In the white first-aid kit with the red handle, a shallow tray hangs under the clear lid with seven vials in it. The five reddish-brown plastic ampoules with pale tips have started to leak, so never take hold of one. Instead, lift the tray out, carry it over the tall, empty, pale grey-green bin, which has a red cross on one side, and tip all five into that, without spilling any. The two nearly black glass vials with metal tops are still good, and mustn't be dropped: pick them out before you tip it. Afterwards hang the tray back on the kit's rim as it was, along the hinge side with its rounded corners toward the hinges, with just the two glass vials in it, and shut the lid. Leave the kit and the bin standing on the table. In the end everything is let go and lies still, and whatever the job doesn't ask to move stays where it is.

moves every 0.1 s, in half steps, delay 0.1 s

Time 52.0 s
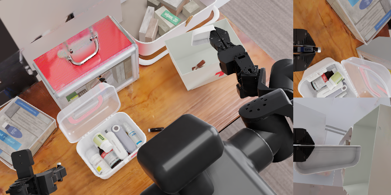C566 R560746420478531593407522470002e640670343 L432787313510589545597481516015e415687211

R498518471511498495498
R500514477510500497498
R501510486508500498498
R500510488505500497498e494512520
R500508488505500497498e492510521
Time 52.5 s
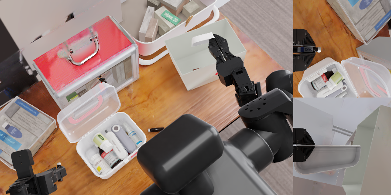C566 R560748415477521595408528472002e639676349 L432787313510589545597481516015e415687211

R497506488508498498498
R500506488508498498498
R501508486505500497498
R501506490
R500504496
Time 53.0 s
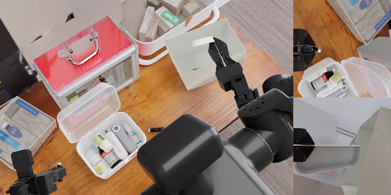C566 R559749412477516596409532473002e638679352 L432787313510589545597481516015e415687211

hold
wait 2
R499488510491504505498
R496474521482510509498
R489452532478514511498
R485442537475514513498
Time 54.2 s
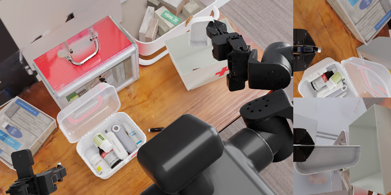C566 R558737423492551586402509485002e638665342 L432787313510589545597481516015e415687211

R476442533477514516498
R476456519475514517498
R474466511475514517498
R470486493474514516498
R463500478472514515498
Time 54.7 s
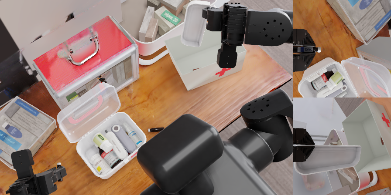C566 R553729427495570571400494499002e637668347 L432787313510589545597481516015e415687211

R460518461473512514498
R459526455476510515498
R467528457481506511498
R467526457483506510498
R464532449479508512498
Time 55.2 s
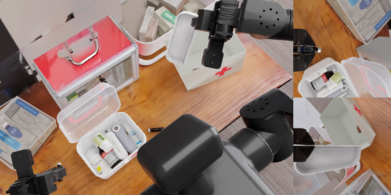C566 R545734417493583555402483512002e634675356 L432787313510589545597481516015e415687211

R465530451481508511498
R468530451480508510498
R463534447477508512498
R466530452481506511498e489520521
R467530450481506511498e488522519
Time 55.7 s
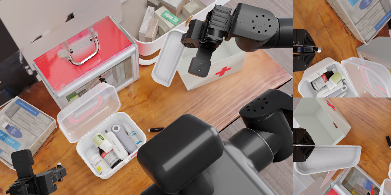C566 R536742404487591539406477524002e632682363 L432787313510589545597481516015e415687211

R465532446478508511498
R467532450478508511498
R467534450478508511498
R464534449478508511498
R464534449478506511498
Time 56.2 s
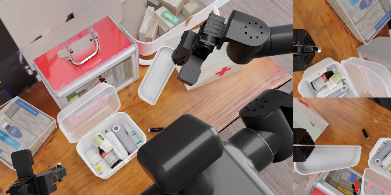C566 R528750392481595523411473536002e628690368 L432787313510589545597481516015e415687211

R465534451479508512498
R464538449478510511498
R465536451480506510498
R464536452478506511498
R464540452477508512498
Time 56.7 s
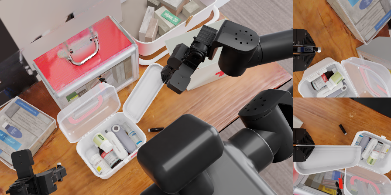C566 R519759380472596507417472548002e624701372 L432787313510589545597481516015e415687211

R465538454478508511498
R465540454479508508498e478558506
R459542452478508511498e477566505
R459540455479508512498
R463540459478510511498
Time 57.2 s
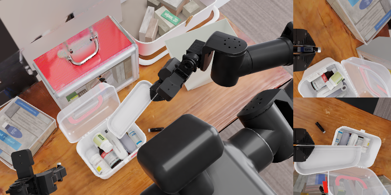C566 R509769368462592492424473559002e619713374 L432787313510589545597481516015e415687211

R461542458477510509498
R461544458477508509498
R461544458478508511498
R464542463480508510498
R470536467484506508498
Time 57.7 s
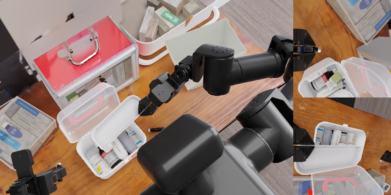C566 R498779359452585480432478570002e615726372 L432787313510589545597481516015e415687211

R476528475487504506498
R484520482490502503498
R487516487492502502498
R487514487492502502498
R488514488492502502498
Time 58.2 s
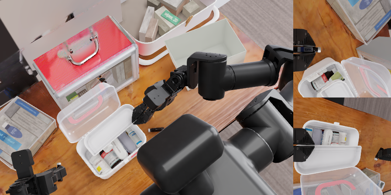C566 R493784354447581474435482574002e613733369 L432787313510589545597481516015e415687211

R489512490495502503498
R490510492
R492508491497502502498
R491508494495502503498
R491508494
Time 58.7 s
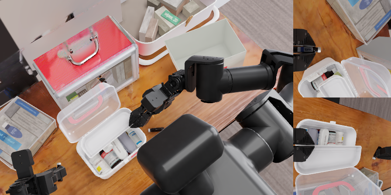C566 R491787352445579471436483575002e612736368 L432787313510589545597481516015e415687211

R495506499
R497502499
hold
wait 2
R490516503
R483534506
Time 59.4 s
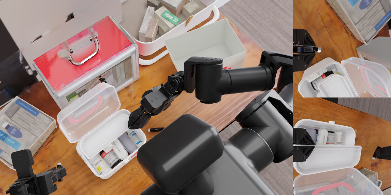C566 R490788351445578471437484576002e611737367 L432787313510589545597481516015e415687211

R485538502 L510502508500502500490
R489532502 L518502517500504500490
R494526501 L521502520499506498490
R497524502 L520504518499506498490
R498524501 L521504520500506500490
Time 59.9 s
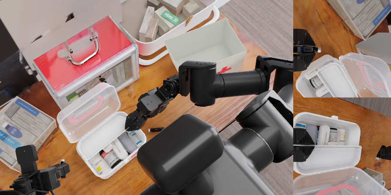C566 R487796352445578471437483576002e609740366 L435787317511589544597481513015e413687215

R500524500 L524504520500506500490
R500514500497502499514 L528504523499508498490
R499506498497502499510 L529504525499508498490
R500502500500500500513 L527504526500508500490
R501500502500500500508 L530506526500508500490
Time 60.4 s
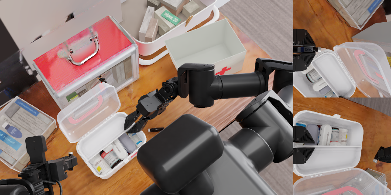C566 R486800352444578470437484576011e609741365 L441787323514589544598481507015e411682226

R509472504500500500506 L527506526500508500490
R518444506 L526504524500508500490
R511450507 L518502517
R531468512499516498507 L519502516499506498490
R554474516494530494506 L522504521499506498490
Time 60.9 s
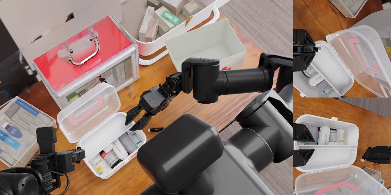C566 R489792354444578472439485578018e612737366 L447788329517589543598481501015e410679237

R543482509497518495505 L516502518
R541494510495520496509e538492474 L518504517500504500490
R556500515492532495508e549492461 L523504523500508500490
R566516516491536494512 L523502523500508500490
R565530514493536492509 L520502521
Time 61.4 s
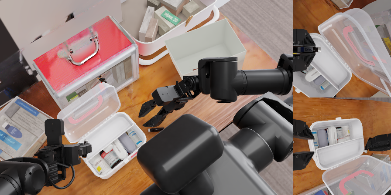C566 R502790358441579482460491591030e623734360 L452789334519589542598481495015e410677246

R554548507493530492512 L517502516500504500490
R539552502492522495509 L511502510
R530548503492518495506 L507502508
R524538504495516496500 L507502508499502498490
R514522503499510498500 L505502504
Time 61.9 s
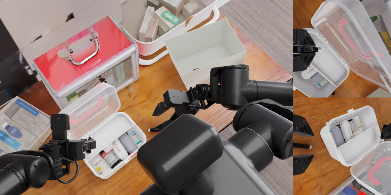C566 R512800360442581491482498598043e630735348 L455789337520589541598481493015e411677251

R511518503499508498500 L505502504
R509518504499508498500 L507502503
R509520504499506498500 L505500504
R508516502499504498500 L503500505500502500490
R506514499497504499500 L503502505
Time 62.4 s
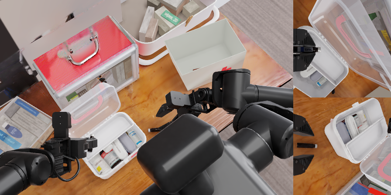C566 R515805361443582494488499599044e632737344 L456789339521589541598481492015e411676253

R504512500 L504502502
R505512501500504500500 L505502501
R505512501499506498500 L504500502
R504510500 L504502502
R502504499
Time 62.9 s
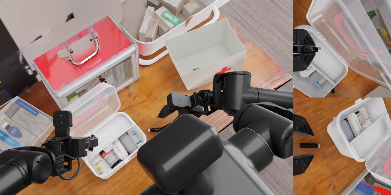C566 R516808361443582495492500600044e632738342 L457789339521589540598481491015e411676254

hold
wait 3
R486518499500500500495 L502520508
R474538499500500500495 L507540515500502500490
R470546497500500500488 L507546508
R470544497500502500491 L504538502
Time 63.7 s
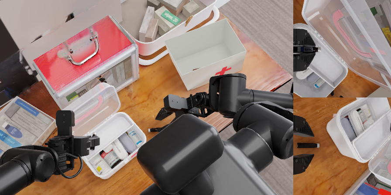C566 R514813361443582496493500600039e629740343 L458794341521589540598481490015e411679258

R479538496500500500492 L502532499
R487532498 L502528499
R496532500 L501518497500500500514
R499530498 L501508497500500500510
R501518497498500501480 L501502497500500500511
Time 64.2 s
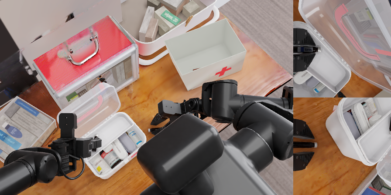C566 R510822361443582496493500600030e625745343 L458800342521589541598481490019e411683262

R501506497498500501480 L501502497500500500506
R502502499500500500486
R500500500500500500495
R500500500500500500495
R500500500500500500495
R501500502500500500490 L499470498
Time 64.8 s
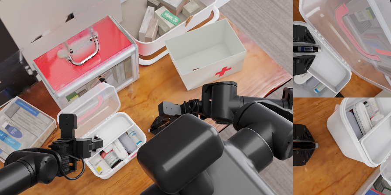C566 R510824360443582496493500600016e625745342 L458800342521589541598481490026e411683261

L499440498
L497448507
R500466500 L490436492501502497500
R500432500 L482416471499504494500
R490400503501494502490 L463406462502504492506e501472397
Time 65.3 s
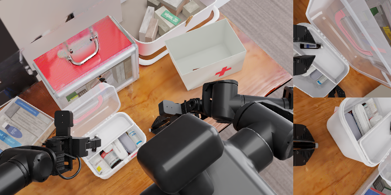C566 R511820360443582495493501600016e625744344 L457788338524589539597479490026e411677253

R487390506503488501490 L456416447501504490506e503490386
R474400511504476502490 L453422442500504488508
R466418509504466502490e473472570 L451422443501506490506
R470446511504468502490 L455432453502502492507
R476468510504474502490 L465444465500500493505
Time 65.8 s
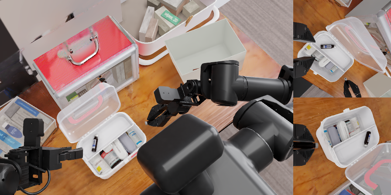C566 R506798360445582484474501596016e622739355 L447768323535586536594469485034e413674228

R484482508502480499490 L471454471501502495500
R487486506502486499490 L476466480502502496500
R480478505501478502490 L479466477500502496500
R473472502501466502490 L475460471499502494500
R477478509503474501490 L482472485
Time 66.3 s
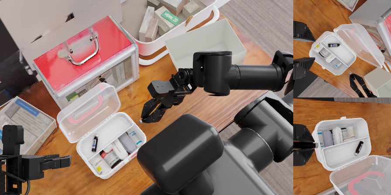C566 R501792360449582472454501589016e617735364 L441758315541585534591463483036e415678217

R485486507503486501490 L493488500
R490490503500490500490
R491492501500490500490
R492494502500494500490
R496498500
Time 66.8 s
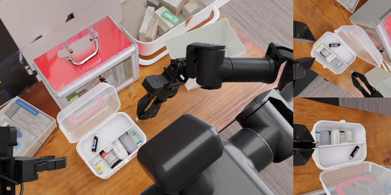C566 R498789361453582467443500582016e613733369 L440756314541584535591462483036e415679215

hold
hold
hold
R470500490
R442500481
R428496474
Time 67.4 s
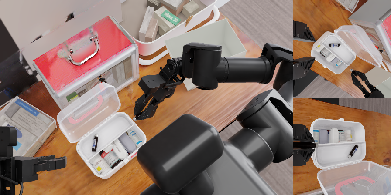C566 R495789360454582467443501582016e608735370 L440756314541584535591462483036e415679215

R427496476
R433498478
R438514479
R441532480
R463526485
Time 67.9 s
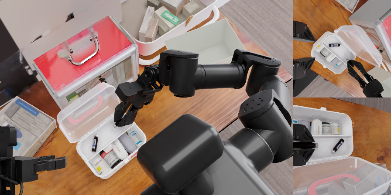C566 R478791355453582467442500582016e591743371 L440756314541584535591462483036e415679215

R483526492
R491534501
R499540498
R502534496
R503520498500500500514
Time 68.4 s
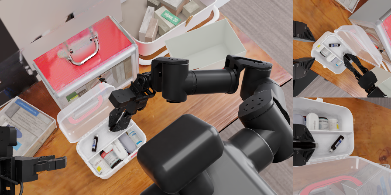C566 R474799354453582466442500581016e587746370 L440756314541584535591462483036e415679215

R502508499500500500509
R501504502502500499506
hold
hold
hold
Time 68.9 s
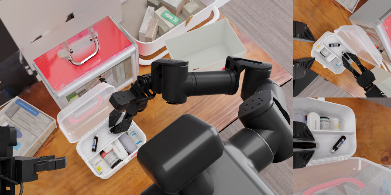C566 R474801354454582467442500581023e587747370 L440756314541584535591462483036e415679215

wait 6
R500468500
R500436500
R489404505502498511509
R485392509501496518509
R483390515504494526516
R481390519505492532512e524496497
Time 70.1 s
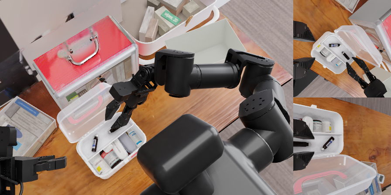C566 R472782354448578466440495580031e587744372 L440756314541584535591462483036e415679215

R482396516504492530517e524502493
R482398516503492531512
R485414514502492527513
R492436514503496520508
R497468507501498509505
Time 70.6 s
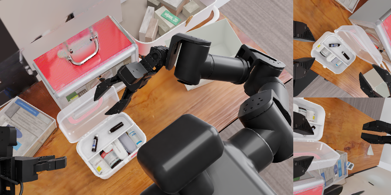C566 R467757357432564464438476575052e591743372 L440756314541584535591462483036e415679215

R501492502
hold
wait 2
R479494520
R458490539
R453506545
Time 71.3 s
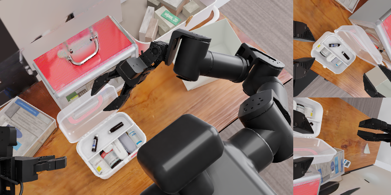C566 R464754360431562464438475575055e590743372 L440756314541584535591462483036e415679215

R460528538
R475548524
R487554513
R492554510
R494552509
